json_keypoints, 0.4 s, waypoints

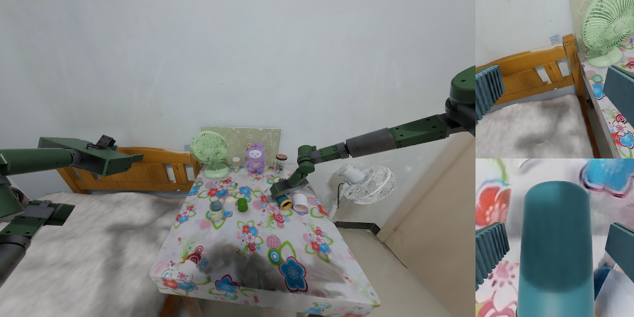R 663 -228 50, 47 6 -88, 29 -95 9, 82. L 542 379 352, 93 2 -37, -11 -94 -32, 86. Base. Camera 132 2 548, 88 -1 -47, -1 -100 0
{"right": {"points": [606.1, -234.6, 156.0, 647.9, -179.4, 45.6, 677.1, -276.3, 54.9]}, "left": {"points": [430.8, 375.7, 397.3, 536.4, 328.6, 335.3, 547.6, 428.4, 369.2]}, "base": [0.0, 0.0, 0.000]}

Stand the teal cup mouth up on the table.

{"right": {"points": [613.2, -233.8, 141.9, 659.7, -196.3, 33.0, 678.4, -257.7, 38.9]}, "left": {"points": [430.8, 375.8, 397.1, 536.4, 328.6, 335.3, 547.6, 428.5, 369.1]}}
